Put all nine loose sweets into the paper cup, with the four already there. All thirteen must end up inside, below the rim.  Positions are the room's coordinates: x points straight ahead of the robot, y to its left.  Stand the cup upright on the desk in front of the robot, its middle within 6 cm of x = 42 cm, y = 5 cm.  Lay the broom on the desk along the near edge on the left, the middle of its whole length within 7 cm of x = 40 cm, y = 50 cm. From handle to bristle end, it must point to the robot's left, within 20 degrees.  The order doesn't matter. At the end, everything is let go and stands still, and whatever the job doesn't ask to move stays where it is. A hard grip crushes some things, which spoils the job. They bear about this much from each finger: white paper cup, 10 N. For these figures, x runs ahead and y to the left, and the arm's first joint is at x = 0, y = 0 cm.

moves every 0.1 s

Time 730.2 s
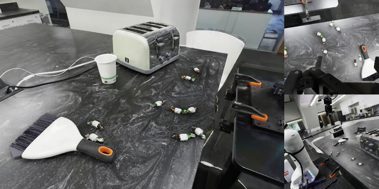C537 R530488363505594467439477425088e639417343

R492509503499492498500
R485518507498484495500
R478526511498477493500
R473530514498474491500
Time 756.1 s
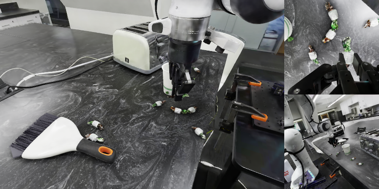C537 R525574348501600500515500401020e600423350

R511469544500495500490
R510479528499496501490
R508481529499496501490
R508482532499496501490
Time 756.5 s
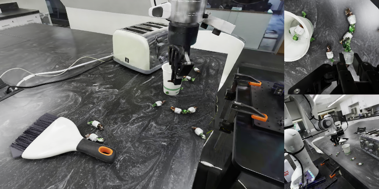C537 R525569359502600501519500402020e606421351

R507481540499495501490
R506483531499496501490
R504484533499496501490
R502486534499496501490
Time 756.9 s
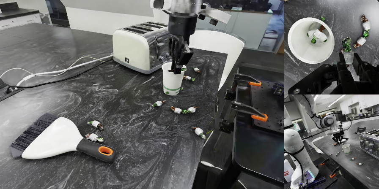C537 R527566370502600501522501402020e609420352

R501486540499496501490
R500488531498497501490
R500501530498497501490
R499512527498496500490
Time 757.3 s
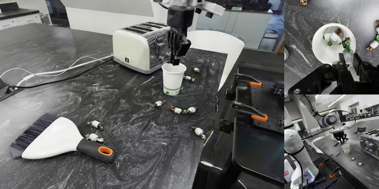C537 R527564381502600501524501403020e609420355

R499520526498496500490
R497527519499497501490
R494529512499497502490
R493528506500498502490
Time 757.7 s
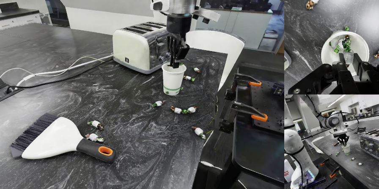C537 R529570386503600500526499403020e604422358

R493524503500498502490
R493519503500498503490
R493514504501498503490
R494512504501498503490
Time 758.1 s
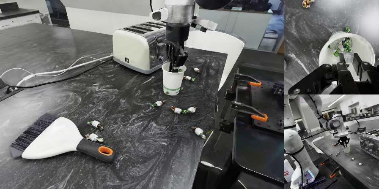C537 R528576385503600499526498403020e599424361

R494511505501498503490
R494510505501498503490
R495510505501498503490
R495508505501498502490
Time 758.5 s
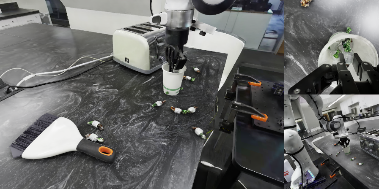C537 R528579385503600499526498403020e597425362

R495505505501498502490
R495503505501498503490
R495501505502498503490
R495500505502498503490
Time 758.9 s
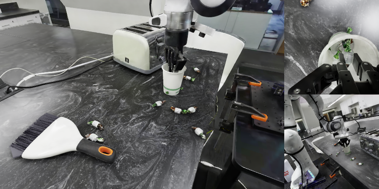C537 R528580386503600499526498404020e596426362

R496500504501498503490
R497501503
hold
hold
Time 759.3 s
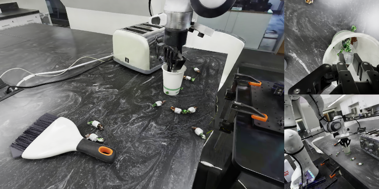C537 R527580387501600500528500404020e595426363

hold
R501499498
R501499498
R501499498
R501499498
R501499498
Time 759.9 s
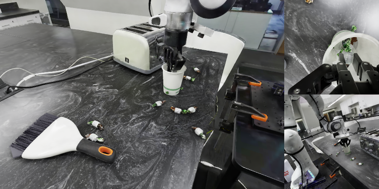C537 R527580387501600500528500404020e595426363

R501499499
hold
hold
hold
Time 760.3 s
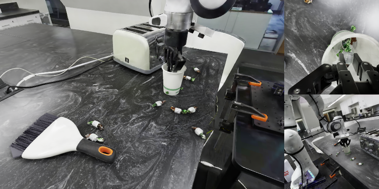C537 R527580387501600500528499404020e595426363

R500498500501500500514
R500498500501500500510
R502477500501498500510
R503456500500496500500
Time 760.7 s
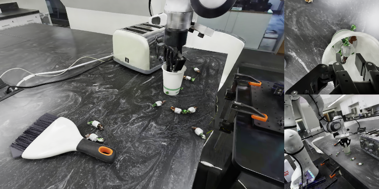C537 R526579387500600500529500404030e597426362

R500441492500494499500
R497432482500493499500
R490449469500493499500
R485469460500493498500
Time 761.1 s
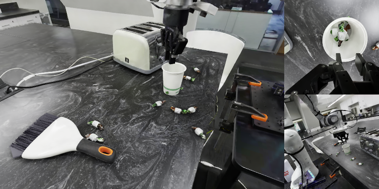C537 R523562383498600501535502406030e607421356

R484488458499494497500
R484509460499496497500
R482521465499497497500
R480528470499497497500
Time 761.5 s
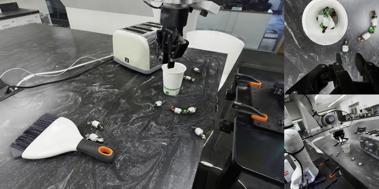C537 R520562370499600500542501409030e607420353

R479539478500498498500
R480546485500498498500
R483549490
R485539495
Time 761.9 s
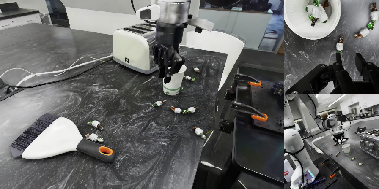C537 R517573364500600500544500410030e598424355

R487535498
R488530501
R490527502
R491525503
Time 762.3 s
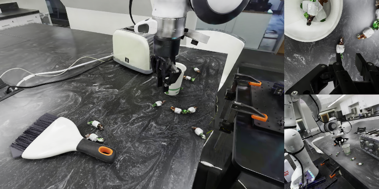C537 R516580364500600499545499410030e591428357

R492522502
R492519502
R492518502
R492517502
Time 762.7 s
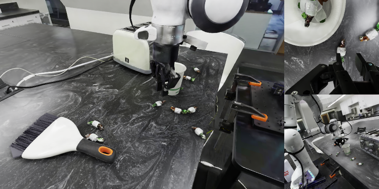C537 R516584364500600499544499410030e588430358

R492517502
R492516502
R493513501
R493510501
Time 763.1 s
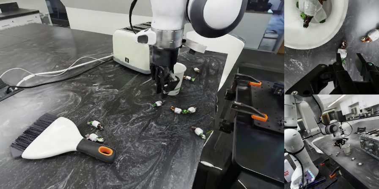C537 R516586364501600499544499410030e586431359

R493508501
R493507502
R493506502
R494506501
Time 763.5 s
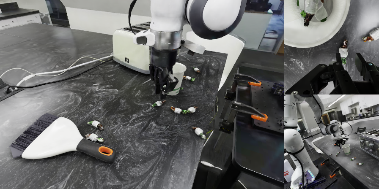C537 R515587364501600500544500410030e585432359

R496505501
R498503500
hold
hold
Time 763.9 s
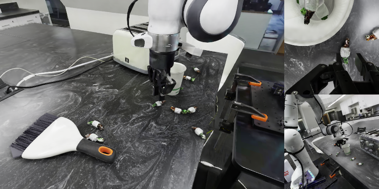C537 R514589364501600500544500410030e583433360

R501498500
R502498500
R502498500
R502498500
R502498500
R502498500
R502498500
R502498500
R502504500500499500513
R501509500500499500513
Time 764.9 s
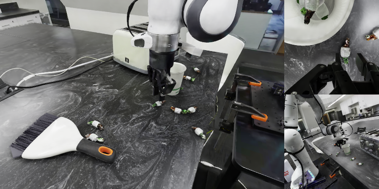C537 R514589364501600500544500410037e583433360

R501513500500499500511
R501516500
R499518500
R498518499
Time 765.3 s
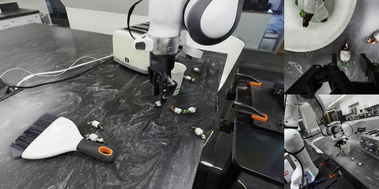C537 R515591365502600500545500410044e582434360

R497518499
R495517500
R495514500
R494511500
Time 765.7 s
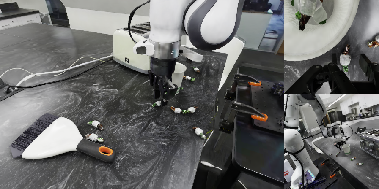C537 R515594364502600500545500411044e580436360

R494509500
R493507500
R494507500
R495506500
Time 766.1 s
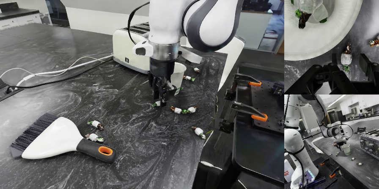C537 R514595364501600500545500410044e579437360

R497505500
R498503500
hold
hold
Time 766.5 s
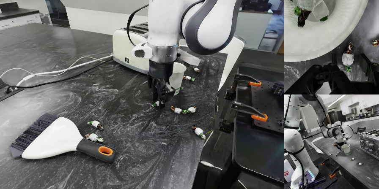C537 R514596364501600500544500410044e577438361

hold
hold
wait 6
R501498500500499501460
R501498500500499501460
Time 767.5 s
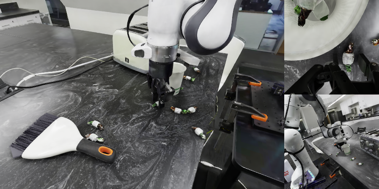C537 R513596364501600500545500411036e577438361

R501498500500499500460
R502499500500500500468
R503499500500500500477
R503499500500500500479
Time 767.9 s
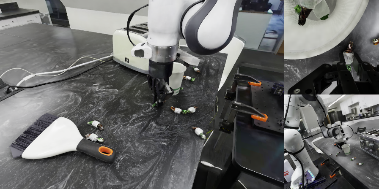C537 R513596364500600500545500411020e578437361

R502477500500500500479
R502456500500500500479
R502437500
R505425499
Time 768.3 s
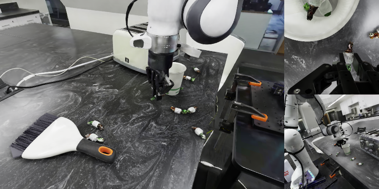C537 R512587365499600501545502411018e584432359

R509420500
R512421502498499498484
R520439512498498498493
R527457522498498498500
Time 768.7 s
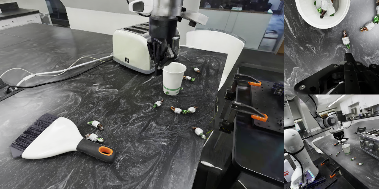C537 R513565368499600502545503411000e600423355

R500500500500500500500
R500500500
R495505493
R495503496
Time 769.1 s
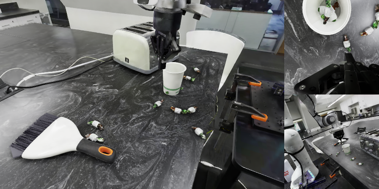C537 R515563369499600503545503411000e604421354

R495502498
R495502498
R492516493499494500540
R490530487498488499540
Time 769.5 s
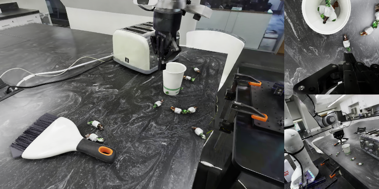C537 R515564368499600503547503412008e603422354

R490533487498487499540
R490542489498484499532
R489542492498483499523
R489541494498483499515
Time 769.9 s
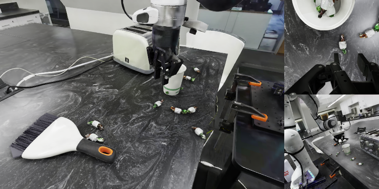C537 R515574365499600502558502419041e596425357

R490530496498488499506
R490527497499490500500
R490523498499491500500
R491521499499491500500
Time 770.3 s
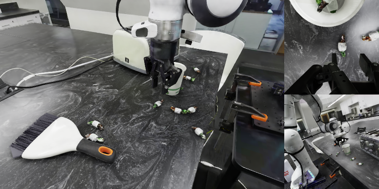C537 R514581363500600500565500424044e589429359

R492520500499492500500
R492518500499493500500
R493516501499494500500
R493515502500494500500
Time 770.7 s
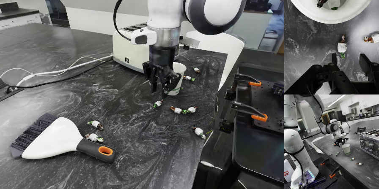C537 R513585362500600500569499428044e586431361

R494515502500494500500
R494515503500494500500
R494512503500495500500
R494509503500496500500
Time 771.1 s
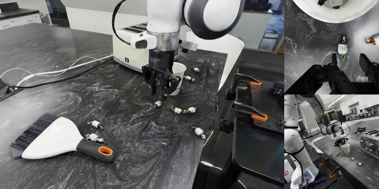C537 R513588362501600500571499430044e584433361

R494507503
R494505503
R495505503
R495505503
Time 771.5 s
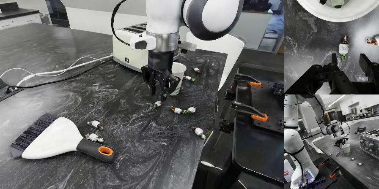C537 R513588363501600500572499431044e583433362

R496505502
R497504501
R498502500
hold
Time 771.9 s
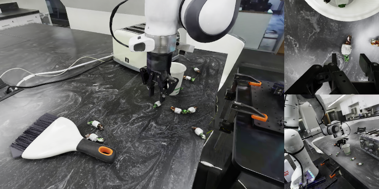C537 R512589363501600500573499432044e582434362

hold
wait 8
R502504500
R503509501
R504512501
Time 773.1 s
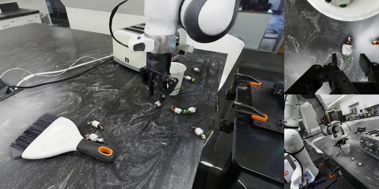C537 R512590363501600500573499432044e582435362

R505515500
R505516499
R505515499
R504515499
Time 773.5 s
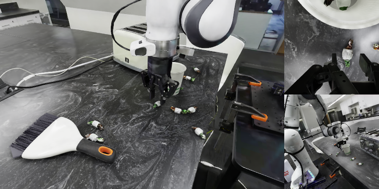C537 R513593364501600500574499432044e580436363

R504514499
R503511499
R502508498
R501505498
